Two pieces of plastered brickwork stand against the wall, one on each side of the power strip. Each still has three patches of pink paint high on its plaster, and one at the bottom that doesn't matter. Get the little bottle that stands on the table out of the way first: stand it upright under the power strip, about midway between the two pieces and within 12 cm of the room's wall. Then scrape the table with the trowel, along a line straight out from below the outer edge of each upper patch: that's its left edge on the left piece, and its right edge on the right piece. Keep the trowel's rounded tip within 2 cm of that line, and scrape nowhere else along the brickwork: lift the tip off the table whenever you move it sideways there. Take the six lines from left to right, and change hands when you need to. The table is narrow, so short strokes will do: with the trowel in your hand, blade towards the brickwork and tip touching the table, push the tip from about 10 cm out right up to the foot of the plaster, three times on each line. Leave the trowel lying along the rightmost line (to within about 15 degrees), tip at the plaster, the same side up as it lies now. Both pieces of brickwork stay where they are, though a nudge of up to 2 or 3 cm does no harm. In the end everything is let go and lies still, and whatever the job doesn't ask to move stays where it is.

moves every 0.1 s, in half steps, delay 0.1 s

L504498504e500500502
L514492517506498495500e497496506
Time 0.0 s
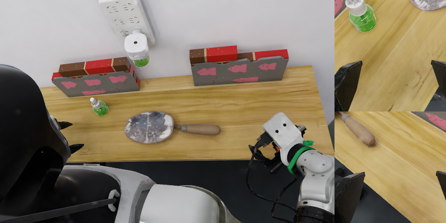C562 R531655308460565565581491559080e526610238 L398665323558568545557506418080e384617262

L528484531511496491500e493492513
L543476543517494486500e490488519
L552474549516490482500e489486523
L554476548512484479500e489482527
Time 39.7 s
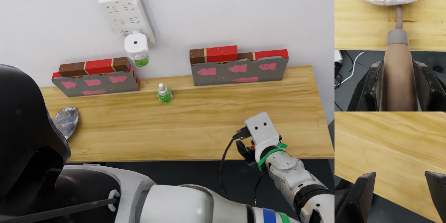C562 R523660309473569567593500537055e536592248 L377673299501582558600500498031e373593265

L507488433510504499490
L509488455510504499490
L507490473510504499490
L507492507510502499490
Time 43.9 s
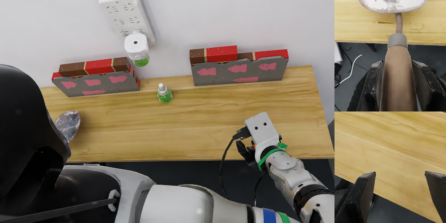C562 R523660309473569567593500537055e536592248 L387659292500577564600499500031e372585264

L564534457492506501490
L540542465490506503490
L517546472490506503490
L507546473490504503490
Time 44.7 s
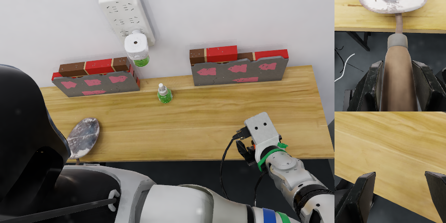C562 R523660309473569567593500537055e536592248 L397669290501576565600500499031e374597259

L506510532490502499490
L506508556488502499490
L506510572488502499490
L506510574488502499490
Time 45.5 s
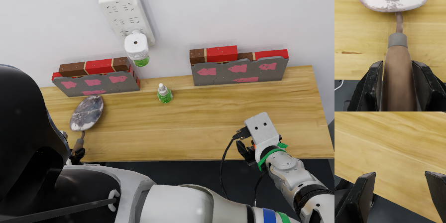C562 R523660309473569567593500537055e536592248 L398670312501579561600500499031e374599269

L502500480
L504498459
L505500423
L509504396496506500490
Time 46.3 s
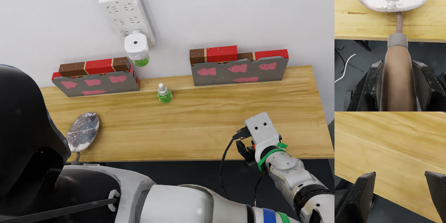C562 R523660309473569567593500537055e536592248 L397670293500578563600500500031e374598261

L511504469494504499490
L509506495492504499490
L508508531490504501490
L506510556488502499490
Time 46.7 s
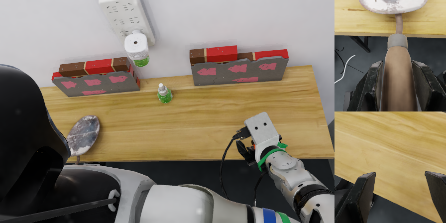C562 R523660309473569567593500537055e536592248 L397669293500576565600500499031e374598260

L506510570488502499490
L506512570486502500490
L503514548486502502490
L501516530488502501490
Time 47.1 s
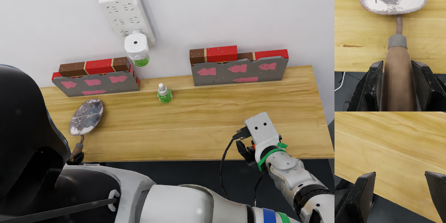C562 R523660309473569567593500537055e536592248 L398668310501576565600500499031e374599267

L502516502488502501490
L502508498494502501490
L504500479
L504500459
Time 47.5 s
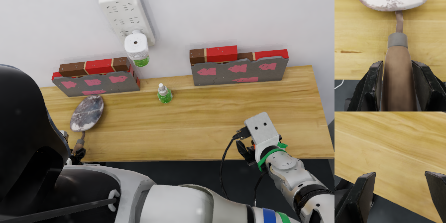C562 R523660309473569567593500537055e536592248 L398670312501579562600500499031e374599268

L503500423
L506504395496504498490
L507504386494504499490
L510504392496506498490
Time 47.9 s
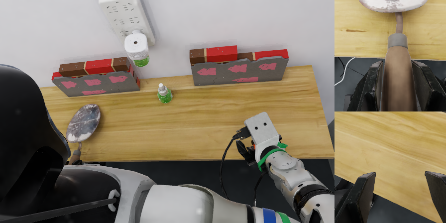C562 R523660309473569567593500537055e536592248 L397670301500578563600500500031e374598264

L511504414496506498490
L513504432496506498490
L509504469492504501490
L509504495492504499490
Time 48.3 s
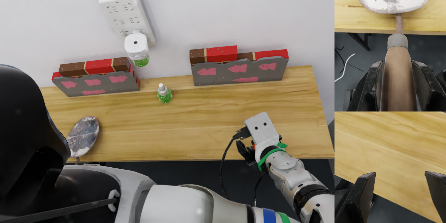C562 R523660309473569567593500537055e536592248 L397669291501577564600500499031e374598259

L510508531490504499490
L506510556490502499490
L506510570488502501490
L506512570486500502490
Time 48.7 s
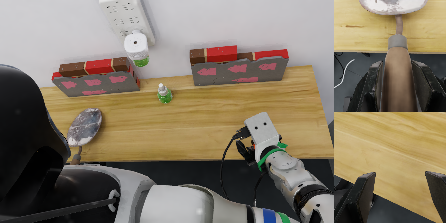C562 R523660309473569567593500537055e536592248 L398668302501575566600500499031e374598263

L504514550486502500490
L501516530486502500490
L500518502488502501490
L502508500494500501490
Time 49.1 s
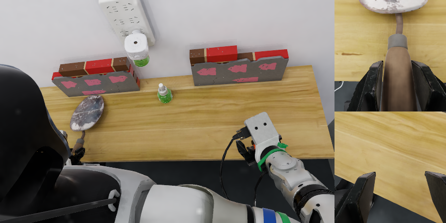C562 R523660309473569567593500537055e536592248 L398670312501578562600500498031e374599269

hold
hold
hold
L504480496
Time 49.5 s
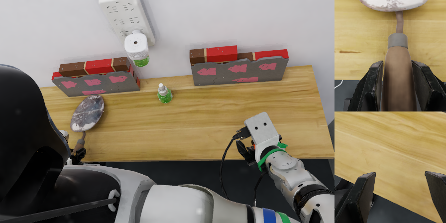C562 R523660309473569567593500537055e536592248 L398671312501579561600500498031e374599269

L503460490
L502448462
L506452429
L524462405496506496490
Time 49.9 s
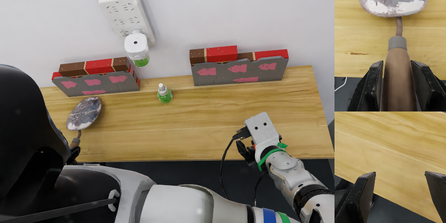C562 R523660309473569567593500537055e536592248 L397663309499579562600501499031e373593268

L536464405500510496490
L554478409500516496490
L563488414498520496490
L567504434498522496490
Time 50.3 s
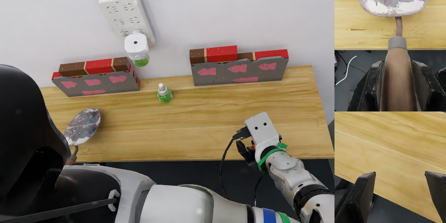C562 R523660309473569567593500537055e536592248 L401658295502578562600501495031e372589264

L562518447494524499490
L542534461494518501490
L525542469492514503490
L511548473492508503490
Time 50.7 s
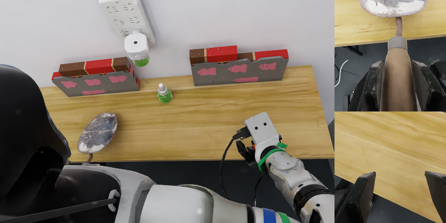C562 R523660309473569567593500537055e536592248 L410660291509577563599500486031e373596261

L509546477492506501490
L507536477492504499490
L506528479492504499490
L505518489490504499490
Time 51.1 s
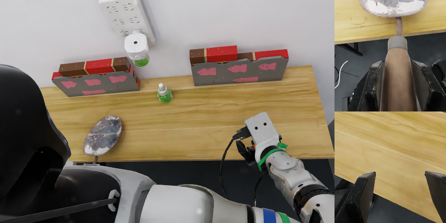C562 R523660309473569567593500537055e536592248 L411666291509576564599501485031e375601260

L506514499490504501490
L505512528488504501490
L508510551488502499490
L508510568488502499490
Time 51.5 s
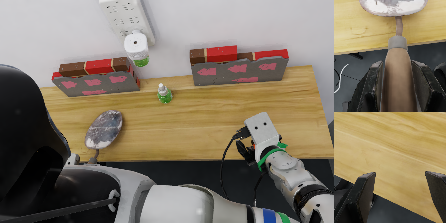C562 R523660309473569567593500537055e536592248 L411667299509576564599501484031e375602263

L506512570488502499490
L504514550488502499490
L502516532488502501490
L502516504488502501490
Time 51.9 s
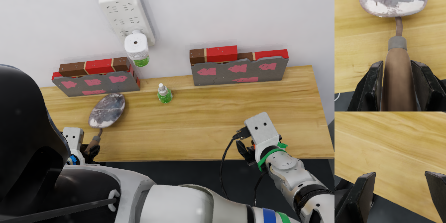C562 R523660309473569567593500537055e536592248 L412667313510577563599501484031e376603270

L502506504
L504498483
L504498463
L504498427
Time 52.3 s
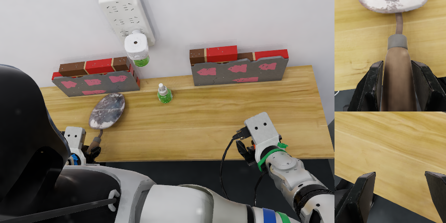C562 R523660309473569567593500537055e536592248 L411669312509579560599500484031e376603270

L509502396
L509502386496506498490
L510500392498506498490
L511500414498506498490
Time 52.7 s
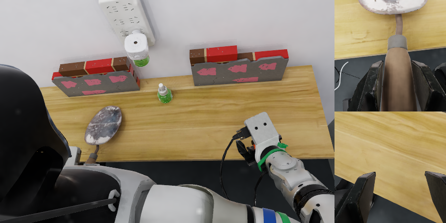C562 R523660309473569567593500537055e536592248 L410668296508578562599501485031e375602263

L513500432498506496490
L511502471496504496490
L510504499494504499490
L510506535492504499490
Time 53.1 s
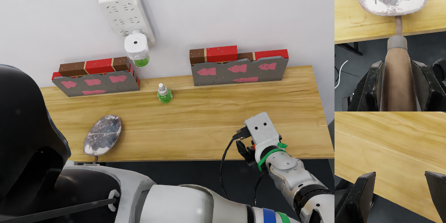C562 R523660309473569567593500537055e536592248 L411667292510577564599501484031e375602260

L508508555490502499490
L508510570488502499490
L506512570488502499490
L504516550488502499490
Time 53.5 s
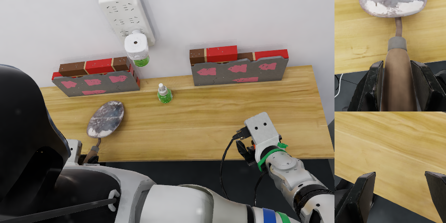C562 R523660309473569567593500537055e536592248 L412666307510576565599501484031e375603267

L503516530488502499490
L502516504488502501490
L502506502
L504498481
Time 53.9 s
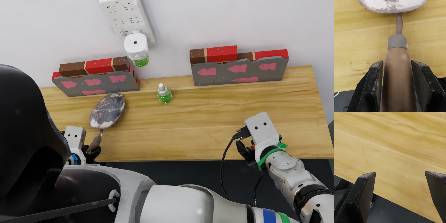C562 R523660309473569567593500537055e536592248 L411669313510580560599500483031e376604271

L504498461
L504498425
L509502396
L510502388496506498490
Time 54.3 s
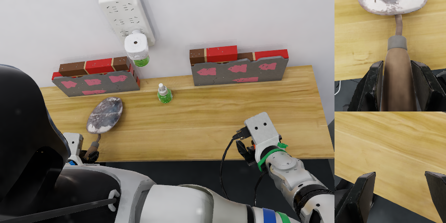C562 R523660309473569567593500537055e536592248 L410668307509578562599501485031e376603267

L512502392496506498490
L511500414498506498490
L511502432496506498490
L511502471496504496490
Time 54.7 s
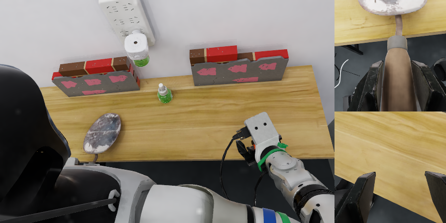C562 R523660309473569567593500537055e536592248 L410668293509578562599501485031e375602261

L512504497494504497490
L512506533492504499490
L508508557490502499490
L508510570488502499490
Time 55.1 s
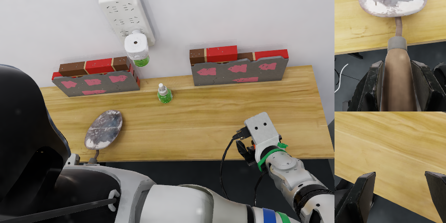C562 R523660309473569567593500537055e536592248 L411667301510576565599501484031e375602264

L504512570488502499490
L502514550488502501490
L502516532488502501490
L502516504488502501490
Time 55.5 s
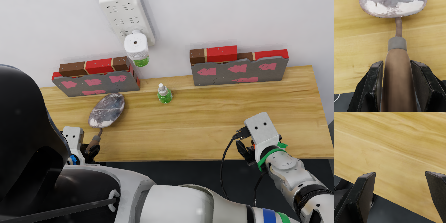C562 R523660309473569567593500537055e536592248 L412667313510577563599501484031e376603270

L502508502
L504500504
L506498503
L506498503
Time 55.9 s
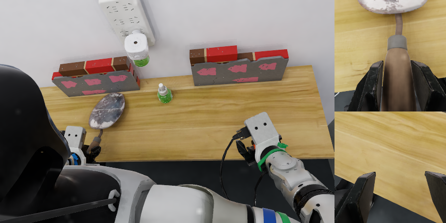C562 R523660309473569567593500537055e536592248 L411669313510580559599501483031e376604271

L506496503
L504496504
L504496504
L504496504
L506496503
L504496504
L504496504
L504496504
L514498502502496498490
L522498500500492498490
L542500493498482498490
L555502490496476498490
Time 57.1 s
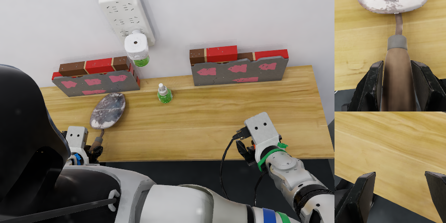C562 R523660309473569567593500537055e536592248 L414669313508580559599500487031e378607271

L571508488492468501490
L579514487490464501490
L587522488488462499490
L580528493486460502490
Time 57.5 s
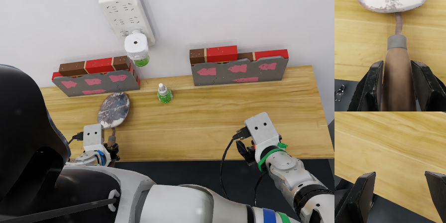C562 R523660309473569567593500537055e536592248 L426670313496581558599498510031e388619273

L576532496486464502490
L568534498486466504490
L552534498490474503490
L538530500492480503490
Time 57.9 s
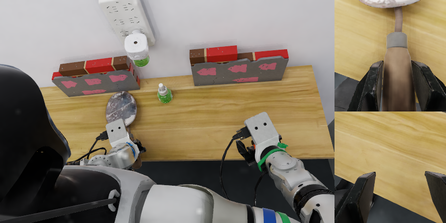C562 R523660309473569567593500537055e536592248 L440674314484585551594498534031e405629275

L524524495496492502490
L517518492
L513510489
L515504488498506500490e511504487
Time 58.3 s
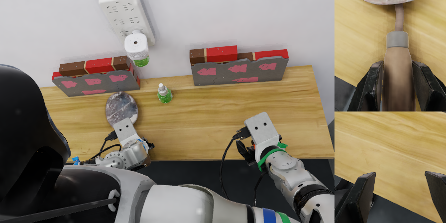C562 R523660309473569567593500537055e536592248 L442678316477585548590500543031e412630276

L517502488498506500490e511504487
L517502488498508500490
L515502488498510500490
L515502488498508498490
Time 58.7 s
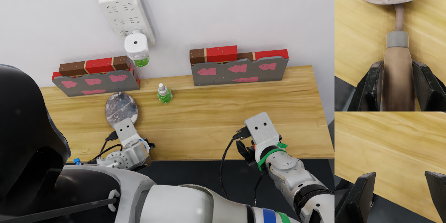C562 R523660309473569567593500537055e536592248 L443678316477585547590500544031e413631275

L511500491498506498490
L508500495
L504500498
hold
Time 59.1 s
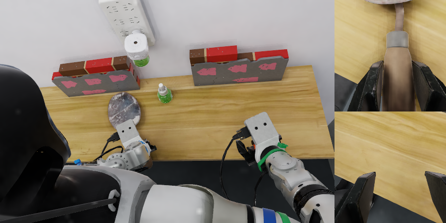C562 R523660309473569567593500537055e536592248 L444678314478585547591501541030e413631275

hold
L500500500500500500526
L500500500500500500526
L500500500500500500522
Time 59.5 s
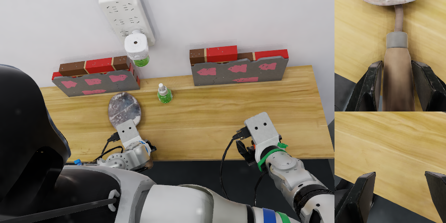C562 R523660309473569567593500537055e536592248 L444678314479585547591500540042e413631275

L498500500500500500505
hold
hold
hold
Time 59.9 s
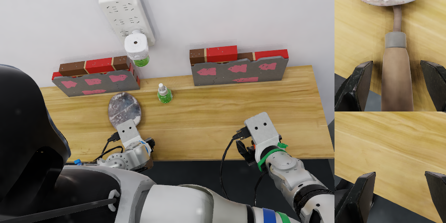C562 R523660309473569567593500537055e536592248 L444678314479585548592500540055e413631275

R488500503 L498494498
R476500505 L498484498
R442502506 L492466501500504502500
R418506507 L484452504502508502500
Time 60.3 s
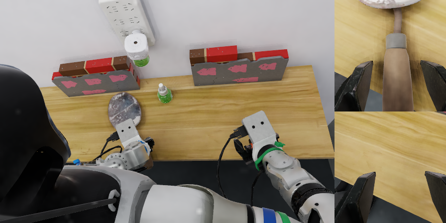C562 R519660311474568568593500536055e535594248 L444675315479585548592500539055e410630275

R386508511496496500500 L459442509506522501500
R372510510494496499500 L441436511510534501500
R360514506494496497500 L417444515514550500500e378448489
R360516504494496497500 L415452516516562496500e369418480
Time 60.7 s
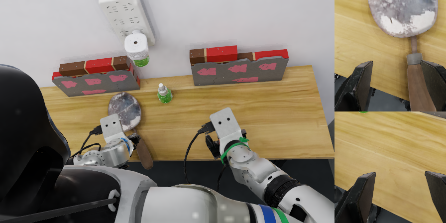C562 R498660315473568568593501536055e532604253 L432666317485581557597502522055e396623275

R362514503494494497500 L405462519518568498500
R367514501493494493500 L418464521517570492500
R373520494493494493500 L424470521517570488500
R372524490494494497500 L415470528521568490500
